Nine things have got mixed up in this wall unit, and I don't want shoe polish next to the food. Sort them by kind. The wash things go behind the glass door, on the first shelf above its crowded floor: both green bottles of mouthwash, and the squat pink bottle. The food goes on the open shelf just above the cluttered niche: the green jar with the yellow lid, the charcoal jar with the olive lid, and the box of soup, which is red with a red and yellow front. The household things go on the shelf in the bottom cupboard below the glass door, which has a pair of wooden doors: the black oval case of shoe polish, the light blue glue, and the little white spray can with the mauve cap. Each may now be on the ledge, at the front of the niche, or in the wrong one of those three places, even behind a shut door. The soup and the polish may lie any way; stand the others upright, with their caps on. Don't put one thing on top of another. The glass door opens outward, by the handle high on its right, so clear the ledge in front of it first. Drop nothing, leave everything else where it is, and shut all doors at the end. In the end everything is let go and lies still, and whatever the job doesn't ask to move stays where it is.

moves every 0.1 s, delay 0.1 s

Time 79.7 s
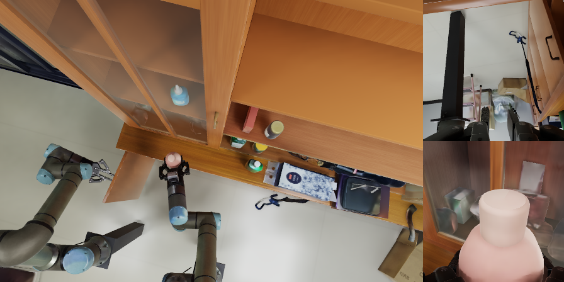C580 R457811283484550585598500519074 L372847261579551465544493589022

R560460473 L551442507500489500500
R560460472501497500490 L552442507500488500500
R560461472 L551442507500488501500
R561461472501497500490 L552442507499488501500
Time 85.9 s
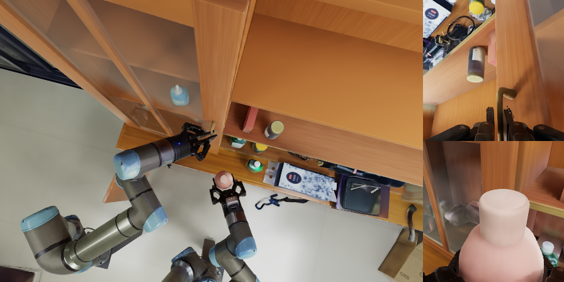C580 R512777259477550584597500526074 L501712289576553538455500589012

L483499460500510500500
L479499455500511500500
L475499451500512500500
L473499451500513500500
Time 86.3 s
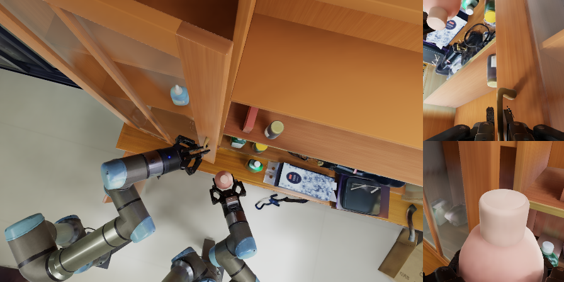C580 R512777259477550584597500526074 L494712274580553528467500594012

L471499452500513500500
L469499452500513500500
L467499454500512500500
L466498455500513500500
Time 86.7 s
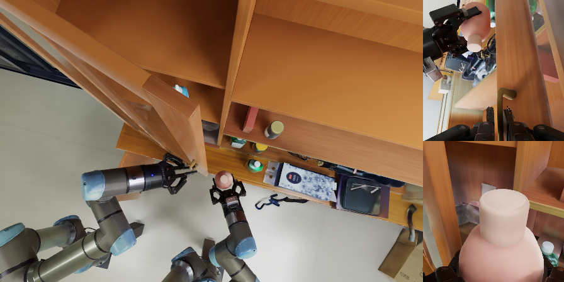C580 R512777259477550584597500526074 L483712258583553516482499598012

L464499457499513500500
L462498458499513500500
L460498459499513499500
L459498461500513499500
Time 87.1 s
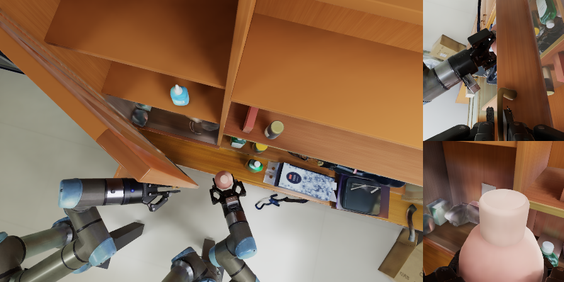C580 R512777259477550584597500526074 L471712244584554504496500600012

L457498463500513499500
L457498464500512500500
L455497466500512500500
L454497467500513500500
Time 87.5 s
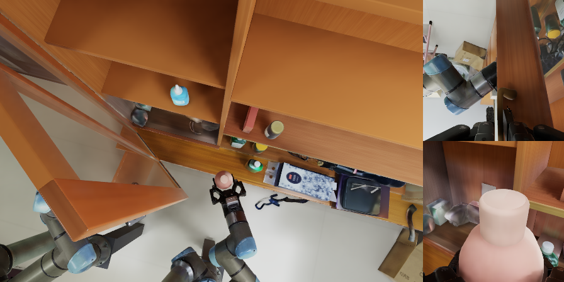C580 R512777259477550584597500526074 L456712232584554490511500599012

L452497469500513499500
L452496471500513499500
L451496473500512499500
L450496475500513499500
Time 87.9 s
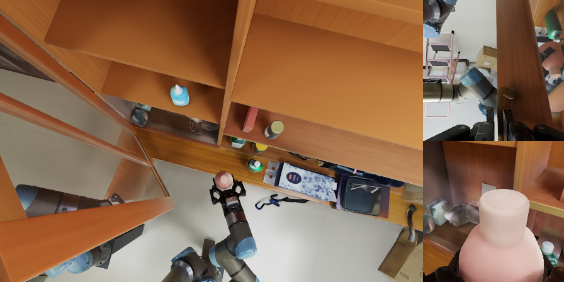C580 R512777259477550584597500526074 L437712220581554476529500596012

L449496477500513499500
L448496479500513499500
L451496482500511499500
L454497485500510499500
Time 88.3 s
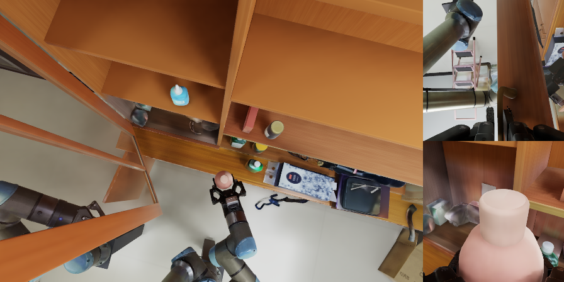C580 R512777259477550584597500526074 L418712212576554463543501590012

L459497488500509499500
L461497489500509499500
L462497491500509499500
L461497491500509499500
